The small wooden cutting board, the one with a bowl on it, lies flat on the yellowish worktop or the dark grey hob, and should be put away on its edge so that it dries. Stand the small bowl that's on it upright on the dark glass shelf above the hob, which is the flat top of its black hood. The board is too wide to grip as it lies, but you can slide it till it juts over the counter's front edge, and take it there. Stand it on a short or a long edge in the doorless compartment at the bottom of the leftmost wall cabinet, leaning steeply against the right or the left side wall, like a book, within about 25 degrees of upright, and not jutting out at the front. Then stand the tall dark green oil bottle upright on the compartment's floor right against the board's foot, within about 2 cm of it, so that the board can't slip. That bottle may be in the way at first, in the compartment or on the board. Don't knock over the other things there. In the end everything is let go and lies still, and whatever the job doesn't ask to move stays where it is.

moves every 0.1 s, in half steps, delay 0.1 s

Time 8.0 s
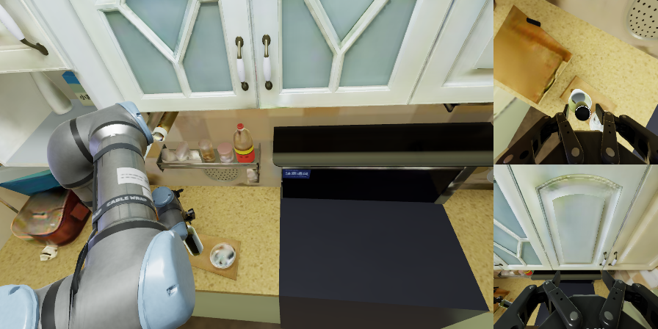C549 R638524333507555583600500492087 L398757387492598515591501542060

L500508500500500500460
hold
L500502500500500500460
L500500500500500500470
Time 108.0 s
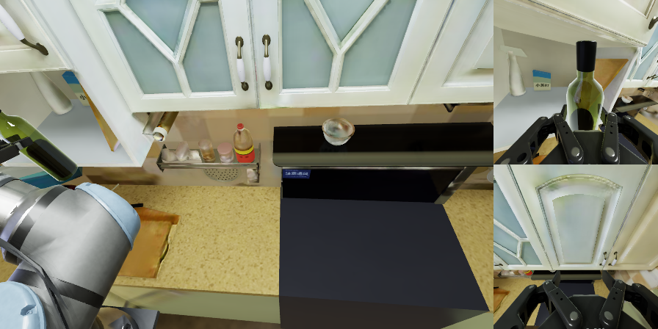C549 R638524333507555583600500492087 L337603377545525586589482458068

L498496500
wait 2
L502502518498504504490
L509512561497510510490
L523522625496518518490
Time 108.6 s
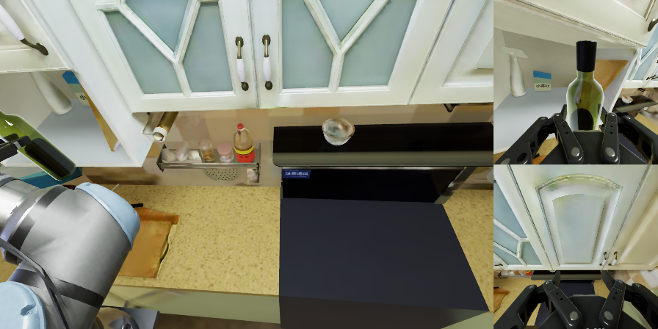C549 R638524333507555583600500492087 L336602377545525585589483458068

L544530689496526526490
L566526735501528532490
L559518696502524526490
L569508693506522524490
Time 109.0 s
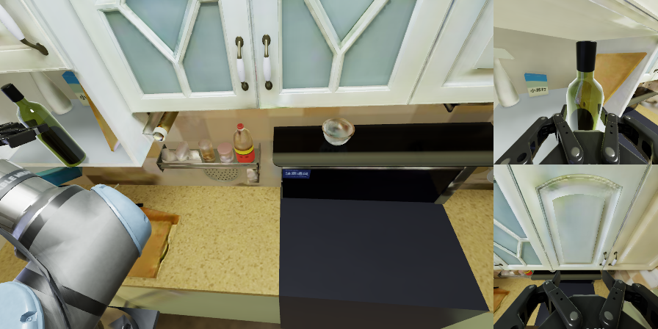C549 R638524333507555583600500492087 L340605396550531581586491450068

L563502653506516518490
L548500610505512512490
L532500570503508508490
L519500538
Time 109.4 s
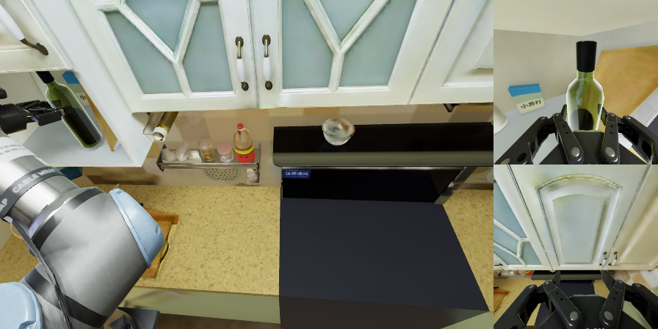C549 R638524333507555583600500492087 L347605415553534577583499444068

L510500519
L505502510
L503502506
L502504504
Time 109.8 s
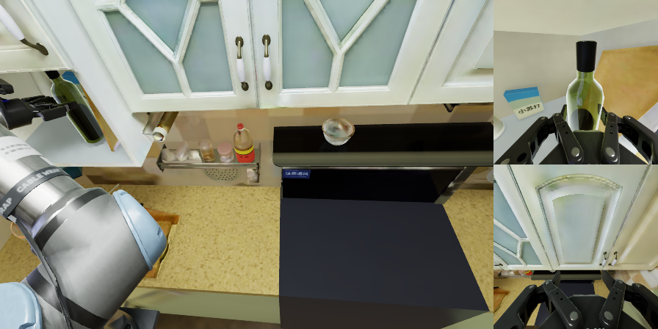C549 R638524333507555583600500492087 L349605419554534577582500442068

L500504502
L500504502
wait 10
L509506507
L515512513
L522516520
L528520526
